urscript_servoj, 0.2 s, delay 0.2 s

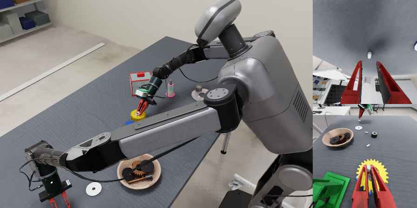R joints 17 158 -85 -1 -30 -28, 438 69 107, 3 84 -54, 100 -4 1, 9. L joints -21 134 -138 9 92 23, 400 600 47, -39 16 -91, -39 -92 0, 29. Camera -140 808 906, 42 -66 -63, -84 -54 0
servoj([0.3035, 2.7601, -1.4846, -0.0136, -0.5151, -0.4936]) # right
rq_move(229) # right
servoj([-0.3680, 2.3421, -2.4008, 0.1544, 1.5979, 0.4053]) # left
rq_move(172) # left

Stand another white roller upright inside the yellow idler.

servoj([0.2975, 2.7654, -1.5003, 0.0086, -0.5089, -0.5209]) # right
rq_move(186) # right
rq_move(169) # left
